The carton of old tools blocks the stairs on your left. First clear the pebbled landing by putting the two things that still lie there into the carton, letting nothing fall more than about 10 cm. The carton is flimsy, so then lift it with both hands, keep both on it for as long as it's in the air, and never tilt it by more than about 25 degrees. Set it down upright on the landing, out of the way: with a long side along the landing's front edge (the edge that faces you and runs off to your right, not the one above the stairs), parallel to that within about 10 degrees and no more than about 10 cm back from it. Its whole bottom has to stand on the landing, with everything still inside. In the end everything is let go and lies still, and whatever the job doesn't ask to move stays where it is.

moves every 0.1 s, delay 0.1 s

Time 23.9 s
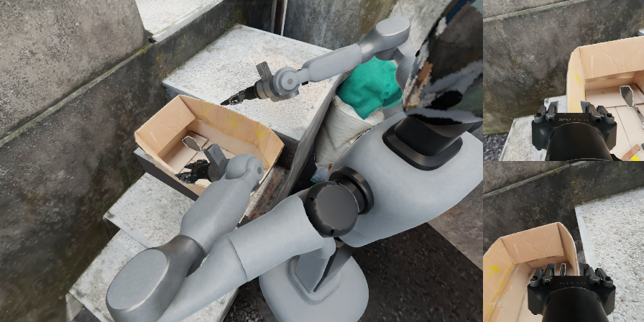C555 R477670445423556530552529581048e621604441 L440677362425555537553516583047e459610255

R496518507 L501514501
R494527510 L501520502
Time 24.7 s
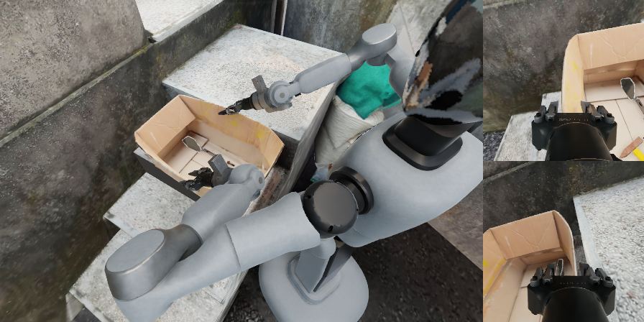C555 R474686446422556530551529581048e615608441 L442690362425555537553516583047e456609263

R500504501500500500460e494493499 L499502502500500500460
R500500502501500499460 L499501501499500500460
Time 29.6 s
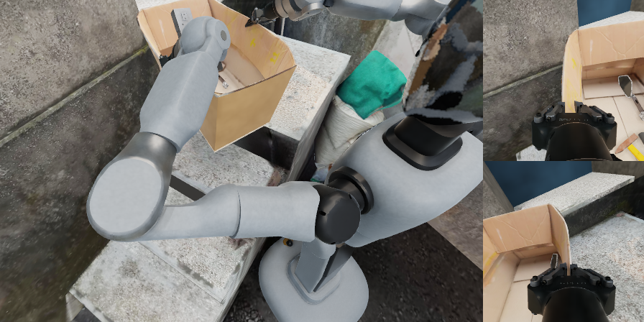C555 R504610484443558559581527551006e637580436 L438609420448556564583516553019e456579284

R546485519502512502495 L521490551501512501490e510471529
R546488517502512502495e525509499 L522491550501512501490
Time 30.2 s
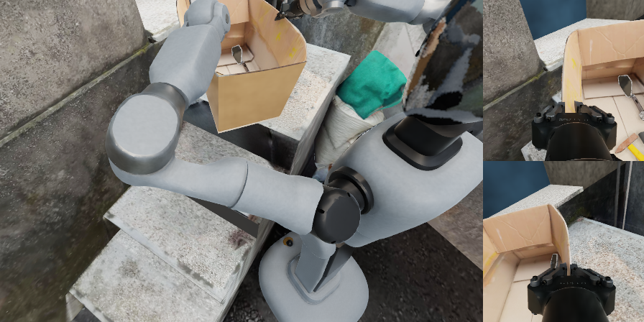C555 R533609495462558572592527527006e652583434 L453609451468557576594516529019e460569304

R546493511502513502495 L528493552501514501490
R544494508502513501495 L529495551502513501490
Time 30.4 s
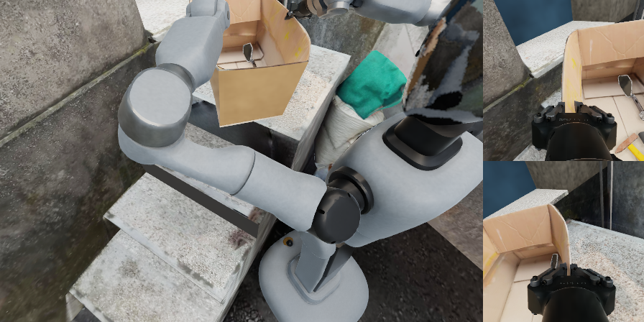C555 R543610497469558575594528518006e656584433 L459609461475557578597516519019e464565312

R545495507502514501495 L531498552502513500490
R544497505502514501495e518492490 L533498551502514500490e524489542
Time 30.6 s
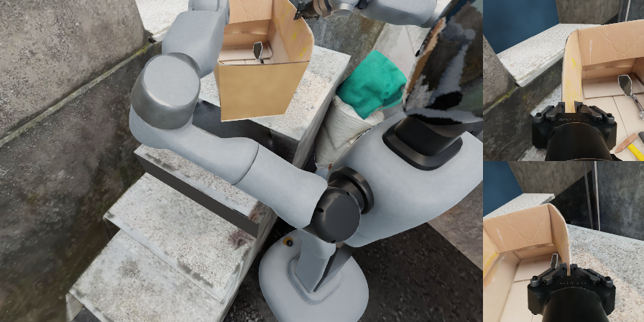C555 R553611499476558578596527509006e660584432 L465611471483557580598516509019e467565320

R543498504503514501495e518489488 L534497550502514500490e528489542
R542499501503514501495 L535498547502514501490
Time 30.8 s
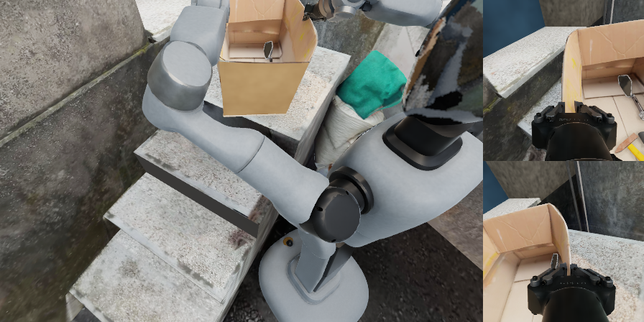C555 R562612499485558580596527499006e663583431 L472613481492557582599515499019e471564328

R541501500502514501495 L536500546502514501490
R539504497502514501495 L537503544502513500490
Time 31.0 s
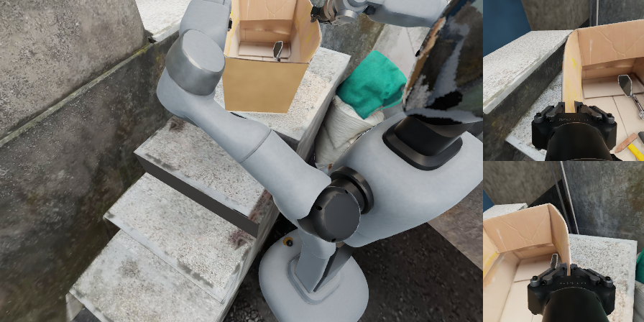C555 R570614499493558581596527489006e666582429 L479614490500557582598516489019e476564337

R538504495503514501495e511468480 L537502542502513500490
R536504491503514500495 L539503539502514500490
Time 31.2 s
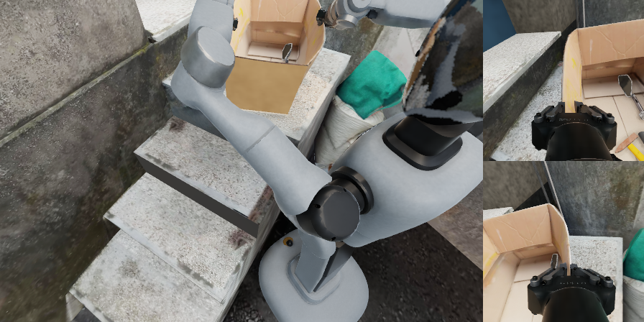C555 R578617498501558581594528479006e668579426 L487617498508557582596516479019e480567345

R534504490503514500495 L538503536502514500490
R530504488502513500495 L537503532502513500490
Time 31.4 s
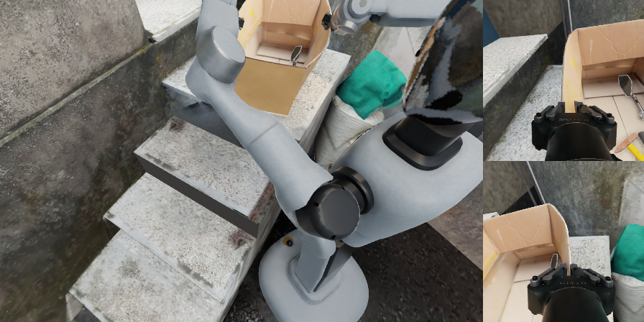C555 R586620495510558581591528469006e669572422 L495620505517557580594516469019e485571354

R528504487502512499495 L536503529502513500490
R521503489503510499495 L530501524503510499490
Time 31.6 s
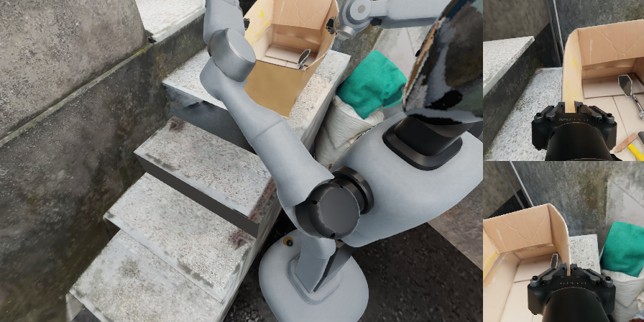C555 R592623492518559579588527460006e668565419 L502623510525558578590516460019e491576361

R516502492503508500495 L523500519503507499490
R509502496502505500495 L514499513503505500490
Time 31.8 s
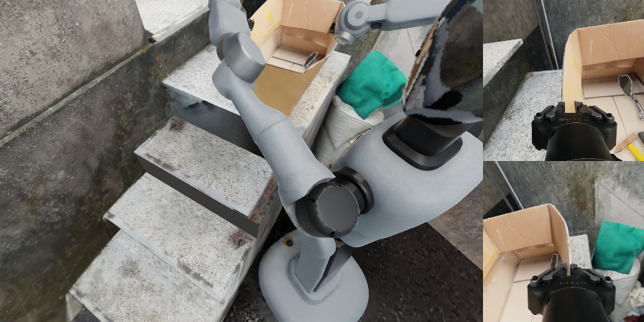C555 R597626489524558578585527454006e666560416 L508626514530557576587515454019e495582367

R504501500502502500495 L508498509502503499490
R501501502 L504498505
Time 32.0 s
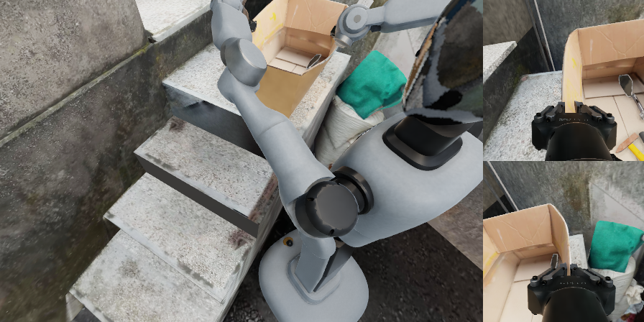C555 R598627488526558577583527452006e665559415 L511627516533557575585516451020e497587369

R500504502 L503500504
R500505502 L501503502
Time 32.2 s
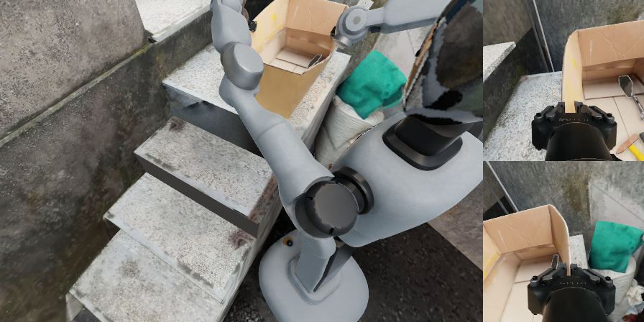C555 R598627488526557578583527452006e665559415 L511628517533556576585516450020e496590370

R500506501 L501505501
R500506499 L502506501
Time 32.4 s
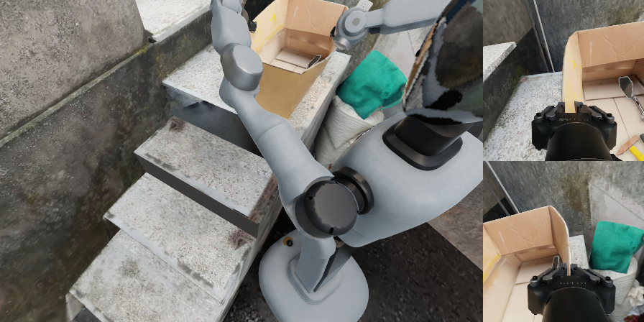C555 R598628489526556578583528452006e664559416 L511628517533556576586516451019e496590370

R500506498 L503507500
R501505498 L503506500
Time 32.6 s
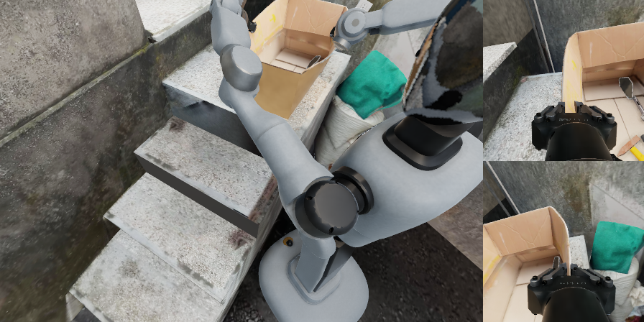C555 R598628489526556579583529452007e664559416 L511629517533555576586516451019e496591370

R501505498 L503506499
R501505497 L503506499
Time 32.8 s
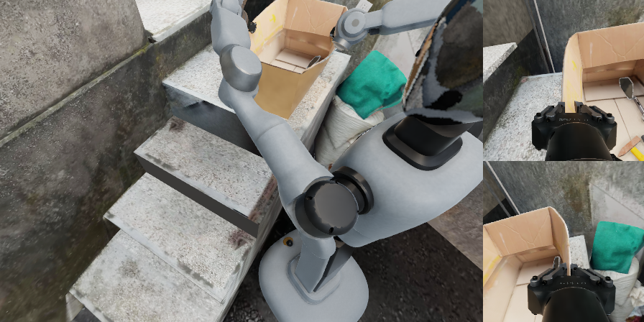C555 R598628489526556579583529452007e664559416 L511629517533555577586516451019e496591370

R501505497 L503506499
R501505497 L503505499
R501505497 L503505499
R501505497 L502505499
R501505497 L502505499
R501505497 L502505499
R501505497 L502505499
R501505497 L502505499
R501505497 L502505499
R501505497 L502505499
R501505497499500499520 L502506499500500500520
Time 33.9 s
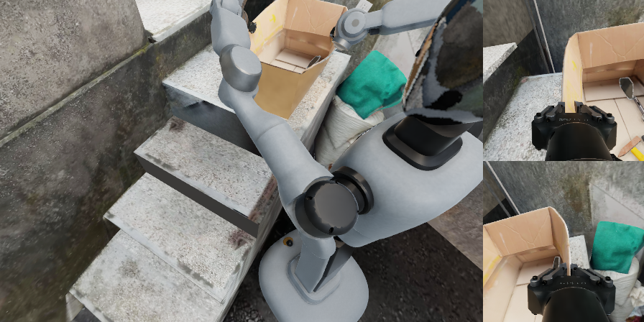C555 R598628489526556579583529452007e664559416 L511629517533555577586516451019e495591370

R501506497499500499520 L502506499500500500520
R502506498499500500516 L504505499499501500516
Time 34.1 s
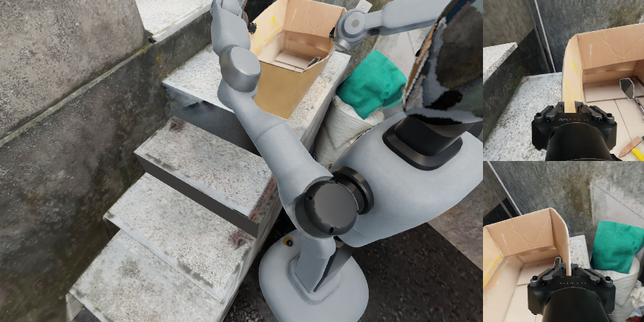C555 R597628489525556579583529453015e664559416 L511630517533555577586517451028e495591369

R503505499499501500505 L503498500
R503500499501500500500 L500493499
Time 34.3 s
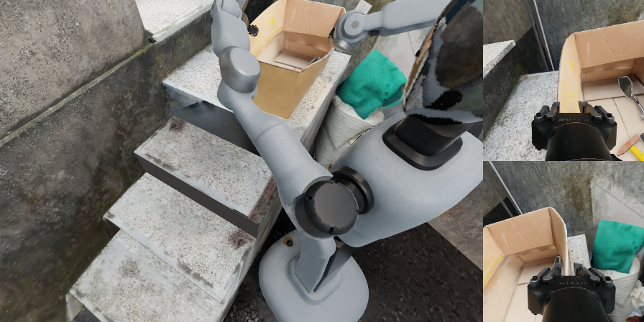C555 R597629488525556579584529454025e664559416 L511631517533556576586516451038e495591369

R503495498 L499489497
R502486494504497501506 L498480493500500500506
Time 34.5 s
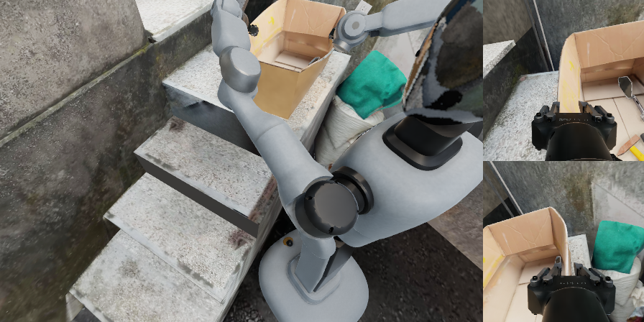C555 R597628488524555580584529454025e665559416 L511631517533556576585516451038e495591369

R501479492506495502506 L496473490500500500506
R499474487506494502506 L494467487501500500506
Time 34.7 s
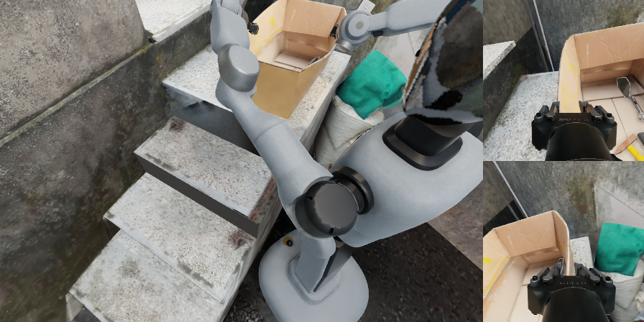C555 R596624487521552583585532458028e667559414 L511628515533556576585516451041e493589368

R499471485506495501500 L493465485
R499473485506496501505 L495468486501500500505
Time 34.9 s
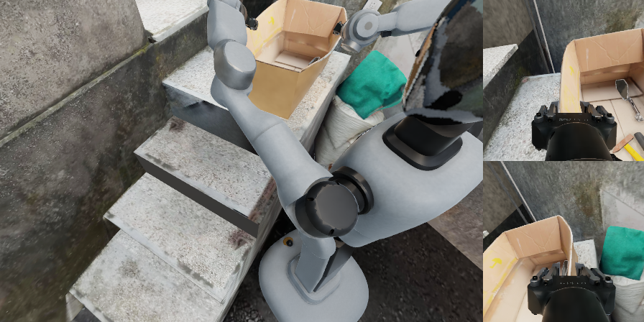C555 R595619484516549586586535464032e670558411 L509622512533556576586516451044e491585365

R499477486505497501500 L497471488
R500485490 L498480491
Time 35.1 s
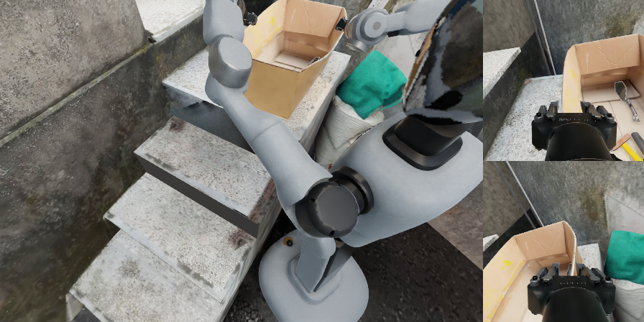C555 R594612481512544589587538469035e673557408 L508615509533556576586516451048e489581362

R501491494501499500500 L498485494
R503496498 L499491497
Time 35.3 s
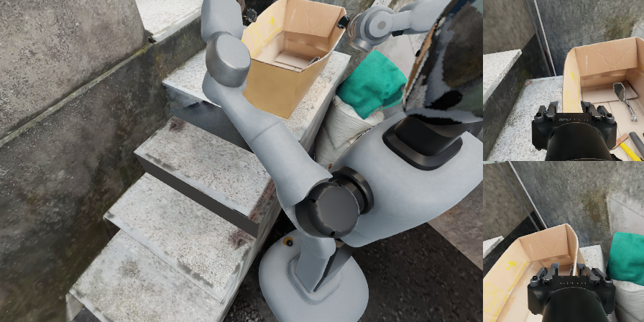C555 R594610479512544589587538470035e674557407 L507613508533556576586516451048e488580361

R503500499 L500494499
R503501500 L500495499
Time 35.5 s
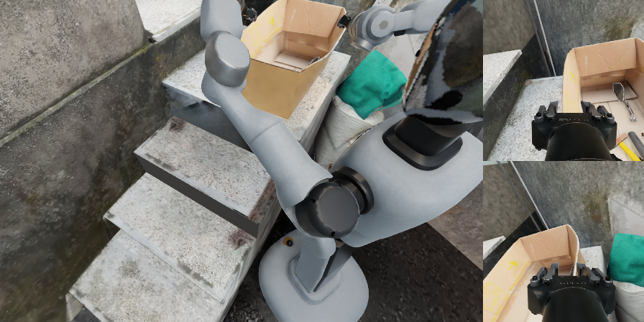C555 R594609479511543589588538471035e674556407 L507612508533556576585516451048e488579360

R503502500 L500496499
R503502501 L499495500
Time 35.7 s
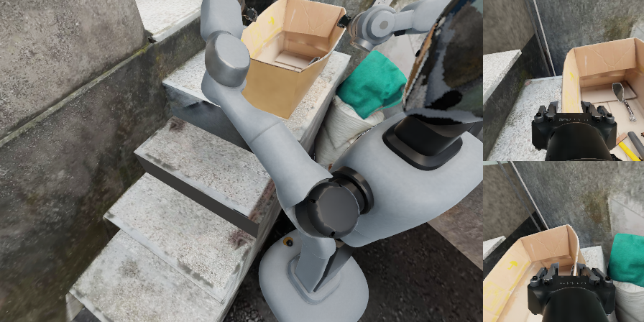C555 R594609479511543590588538471035e674556406 L508612508533556576585516451048e488579360

R503502501 L498495500
R504502501 L498495500
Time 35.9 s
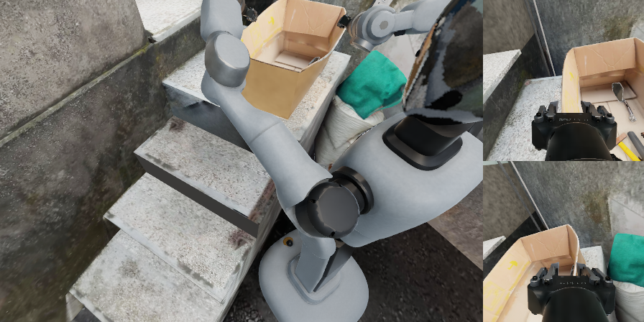C555 R594609479511543590588538471035e674556406 L508612507534556576585516451048e488579360

R504502501 L499495500
R503502501 L499495500
R503502501 L499495500
R503502501 L499495500
R503502501 L499496500
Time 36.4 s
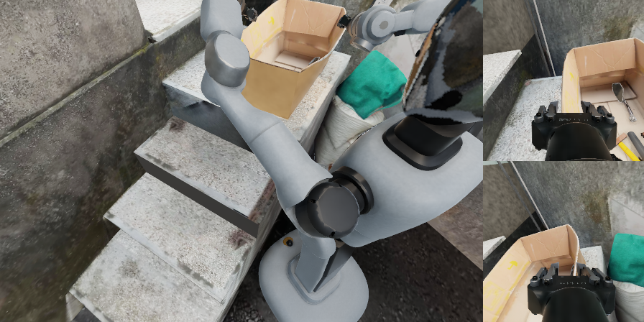C555 R594609479511543590588538471035e674556406 L508612507533556576585516451048e488579360

R504502501 L499498500
R503501500
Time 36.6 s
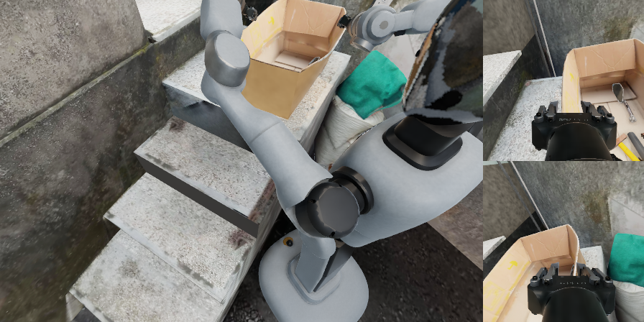C555 R594609479511543590588538471035e674556406 L508611507533555576585516451048e488579360

R502501500
R502501501
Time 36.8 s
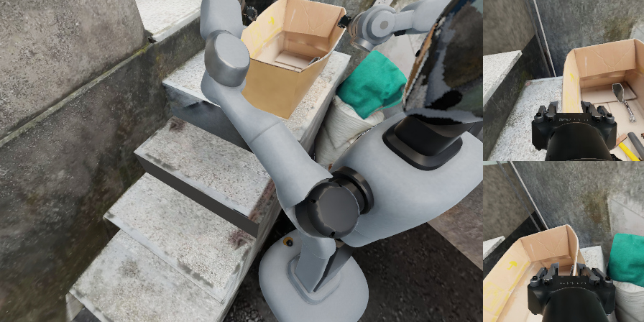C555 R594609479511543589588538471035e674557407 L508611507533555576585516451048e488579360

R502501501
R502501500
